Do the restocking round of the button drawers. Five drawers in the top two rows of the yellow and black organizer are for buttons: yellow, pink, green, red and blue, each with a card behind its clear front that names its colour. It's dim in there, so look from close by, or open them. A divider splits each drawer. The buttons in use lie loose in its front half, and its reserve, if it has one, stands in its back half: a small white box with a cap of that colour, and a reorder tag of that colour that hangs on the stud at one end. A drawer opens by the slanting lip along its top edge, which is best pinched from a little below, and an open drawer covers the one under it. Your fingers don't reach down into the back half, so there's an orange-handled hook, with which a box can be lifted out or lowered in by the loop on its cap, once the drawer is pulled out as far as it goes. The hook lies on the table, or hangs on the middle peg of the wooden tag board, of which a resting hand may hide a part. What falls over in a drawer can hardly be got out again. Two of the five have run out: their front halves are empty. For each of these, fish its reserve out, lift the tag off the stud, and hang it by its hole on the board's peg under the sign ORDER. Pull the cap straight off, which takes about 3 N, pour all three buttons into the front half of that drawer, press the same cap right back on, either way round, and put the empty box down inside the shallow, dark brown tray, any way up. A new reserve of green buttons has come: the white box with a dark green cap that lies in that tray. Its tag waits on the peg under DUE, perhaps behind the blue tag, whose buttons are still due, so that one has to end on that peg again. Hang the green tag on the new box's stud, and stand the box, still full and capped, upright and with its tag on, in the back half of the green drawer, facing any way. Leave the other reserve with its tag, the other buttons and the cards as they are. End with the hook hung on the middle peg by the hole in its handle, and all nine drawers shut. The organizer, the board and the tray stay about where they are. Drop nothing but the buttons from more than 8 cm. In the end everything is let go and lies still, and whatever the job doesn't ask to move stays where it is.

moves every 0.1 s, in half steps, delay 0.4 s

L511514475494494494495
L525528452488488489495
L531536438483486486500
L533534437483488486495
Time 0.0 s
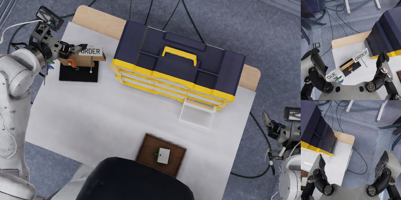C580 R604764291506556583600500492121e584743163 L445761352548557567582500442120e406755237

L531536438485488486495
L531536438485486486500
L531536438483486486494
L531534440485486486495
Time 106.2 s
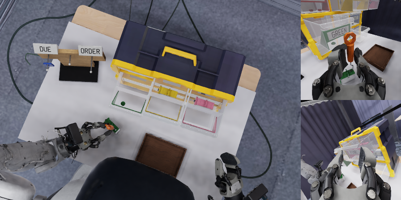C580 R557767259470464588576547545037e572737144 L471806282592492539539500408016e382738254

L499482503
L497476503
L499470503
L498460501
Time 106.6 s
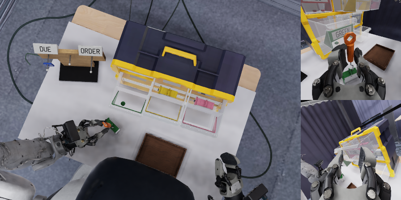C580 R557767259470464588576547545037e572737144 L469805284592493539539501408016e380736254

L498452501
L498470501
L500490500
hold
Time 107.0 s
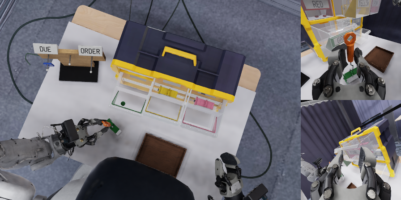C580 R557767259470464588576547545037e572737144 L469800284592493539539501408016e377733255

hold
hold
hold
hold
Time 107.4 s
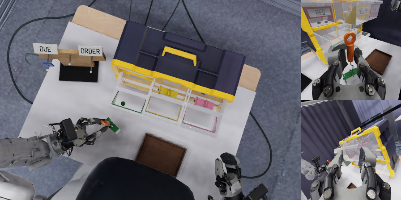C580 R557767259470464588576547545037e572737144 L469795284592492539539501408016e374728256

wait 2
L501464497496498499490
L504428492494494500490
L510408491495492497490
L512408490492494496490
L511410494492494496490
L513410500492492496490
L517412507489492497490
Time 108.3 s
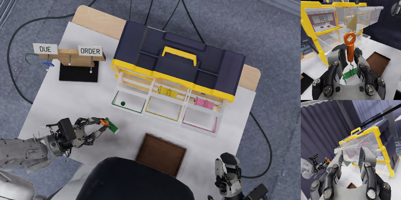C580 R557767259470464588576547545037e572737144 L469788284591494541541499409016e371724257

L518412511488494495490e486442517
L522416522488492495490
L525424532489490497490
L530438541496488499490
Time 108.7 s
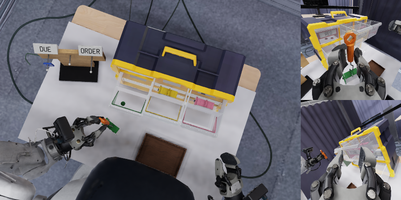C580 R557767259470464588576547545037e572737144 L472768284588496548548492412016e365711258

L535454550499486503490
L539470557502486506490
L542476560506484506490
L530484543505490503490
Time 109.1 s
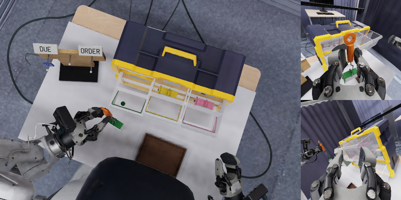C580 R557767259470464588576547545037e572737144 L475755288584499554553484417016e363702260

L530490541505490503490
L530500549505486509490
L532496547506488506490
L519492527505494503490e519518519
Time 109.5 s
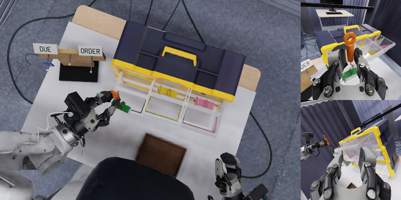C580 R557767259470464588576547545037e572737144 L482749301577504564564488424016e365706263

L515496522505496503490e516514518
L516498524504494505490
L516498524503494503490
L515496520504496501490
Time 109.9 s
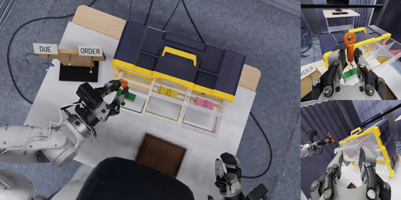C580 R557767259470464588576547545037e572737144 L487750308572506570570493429016e369713265

L512498517503496503490
L511498515
L511496513503498501490
L509498514503496501490
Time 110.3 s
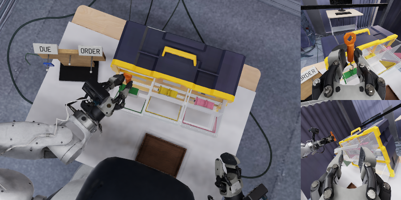C580 R557767259470464588576547545037e572737144 L490750313568507573573497432016e372717268

L511496513503496501490e510520497
L509498508e506518492
hold
hold
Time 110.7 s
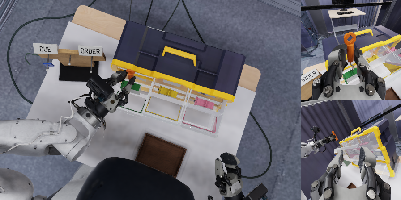C580 R557767259470464588576547545037e572737144 L492750316566507575575499434016e374719269

hold
hold
hold
hold
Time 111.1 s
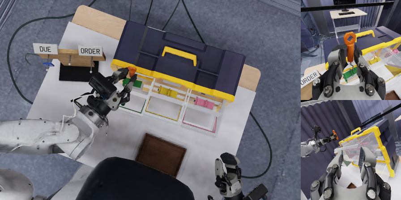C580 R557767259470464588576547545037e572737144 L492750318565507576576500435016e376721269

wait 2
L501502502
L501506504
L502508506
L502508506
L499524504
L499540503e507524481
L498552501e508530479
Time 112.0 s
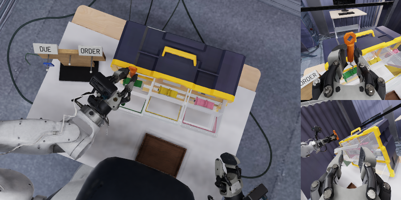C580 R557767259470464588576547545037e572737144 L493751318565507576576500435016e376722268

L497552499
L498550501
L500550500
L499532498
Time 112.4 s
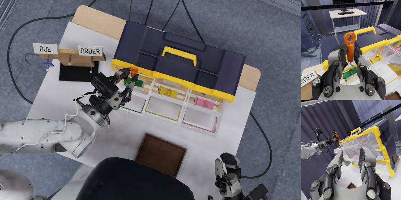C580 R557767259470464588576547545037e572737144 L493755319566506575575500434016e377724267

L499528498
L499528498
L497532499
L499518498
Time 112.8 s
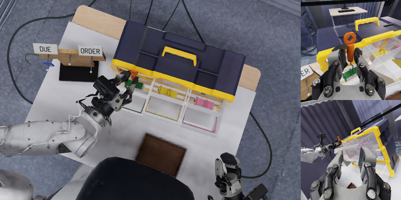C580 R557767259470464588576547545037e572737144 L493765319565507576576500435016e379729264

L500514500
L499516498
L499518498e504514486
L499518498e503514484
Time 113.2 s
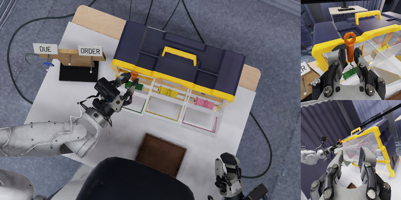C580 R557767259470464588576547545037e572737144 L493770319565507576576500435016e380731263

L498516501
L498516501
L500510500
L500504500
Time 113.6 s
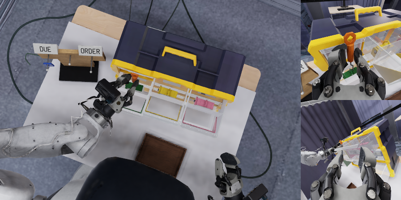C580 R557767259470464588576547545037e572737144 L493773319565507575576500435016e381733262

hold
hold
hold
L509502495
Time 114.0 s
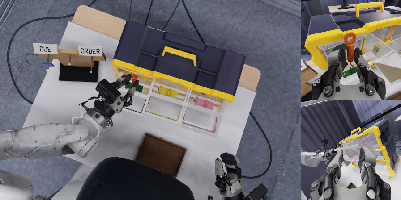C580 R557767259470464588576547545037e572737144 L493776319565507576576500435016e382735261

L518502492
L523504493
L522502495
L516494497
L510488499
L504454501
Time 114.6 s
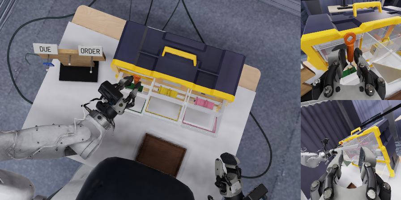C580 R557767259470464588576547545037e572737144 L495776318565507576576500435016e383736261

L502426499
L498406492504500499490
L495402485506500498490
L503398478508502498490e480478504
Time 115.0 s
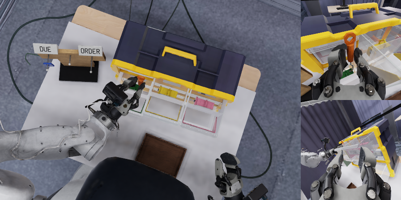C580 R557767259470464588576547545037e572737144 L498775317565507576576500435016e385737261

L512396473509502495490e491486505
L531402480508500493490
L550410486508502493490
L565434486508502491490
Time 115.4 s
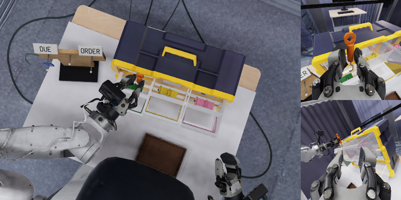C580 R557767259470464588576547545037e572737144 L498759315565506576576501435016e381731264

L562462483506500492490e559550502
L553484483e553550487
L537492490499500496490
L529502493
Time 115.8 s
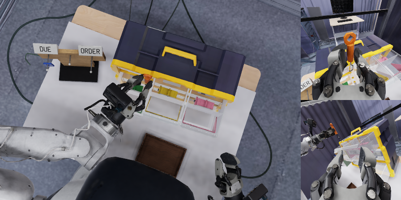C580 R557767259470464588576547545037e572737144 L505738311565499576576502435016e384732268

L523512495501500497490
L519516494e518532465
L515514495e513532456
L508518499
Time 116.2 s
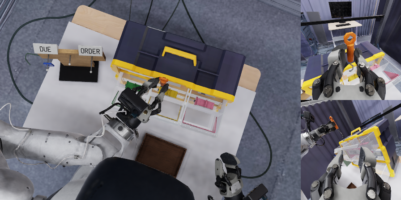C580 R557767259470464588576547545037e572737144 L515734308566495575575501434016e394740267

L508512499
L510510497499498498490e512520467
L511510496e513524456
L506514498
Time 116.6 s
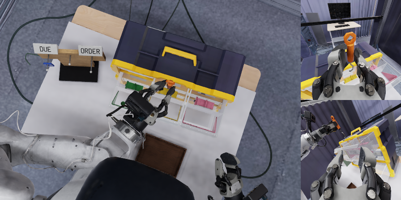C580 R557767259470464588576547545037e572737144 L519737306566493575575501434016e398745262

L502508499
Le500504487
Le499504490
hold
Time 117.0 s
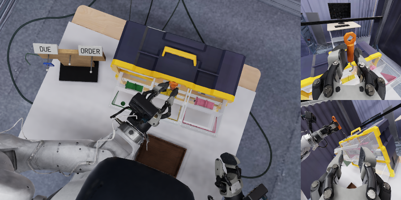C580 R557767259470464588576547545037e572737144 L521738306565493575576500435016e400749257

hold
hold
L503520503
L507540502
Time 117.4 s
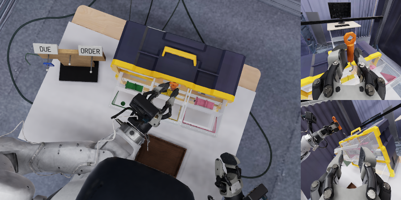C580 R557767259470464588576547545037e572737144 L521739305565493576576500435016e401750255

L508550499
L508548499e509516455
L504544499e508516451
L498544501
L494526502
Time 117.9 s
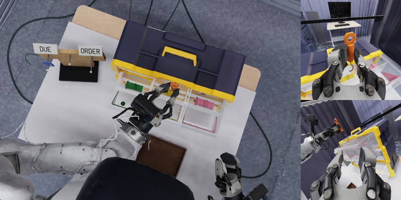C580 R557767259470464588576547545037e572737144 L522743306565493576576500435016e402750253

L490508503
L482500508e484498482
L473498508e478494478
L481496506
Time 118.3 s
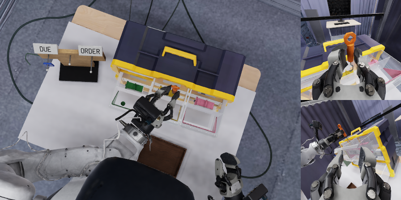C580 R557767259470464588576547545037e572737144 L523751306565493576576500435016e403753246

L494492502
L499484498
L499476496
L499462496
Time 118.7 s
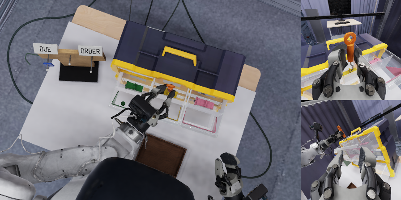C580 R557767259470464588576547545037e572737144 L520752307565493576576500435016e401752244

L499452498e499500496
L500440500e502500499
L500438500
L500432500
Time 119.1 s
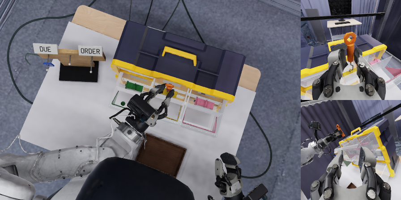C580 R557767259470464588576547545037e572737144 L519750307565494576576500435016e400752244

L501430502
L500430500
L498430501
L500454500e509504501
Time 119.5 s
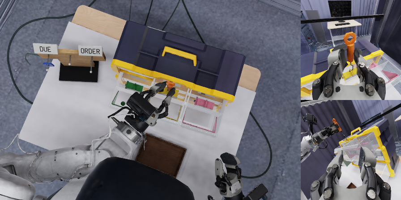C580 R557767259470464588576547545037e572737144 L519739306565495576576500435016e400752245

L501478502e504504492
hold
hold
hold
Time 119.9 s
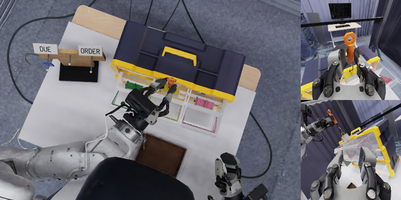C580 R557767259470464588576547545037e572737144 L519727306565494576576500435016e402752248

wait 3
L484490509501514496490
L468480519502526493490
L451476530505526494490
L453476530503526495490
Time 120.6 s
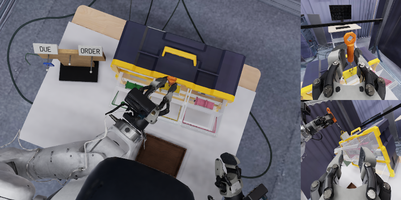C580 R557767259470464588576547545037e572737144 L519725306565493576576500435016e401751248

L448486523503522495490
L445494513503518495490
L442510502502514499490e427426500
L438518497501512502490e429418500
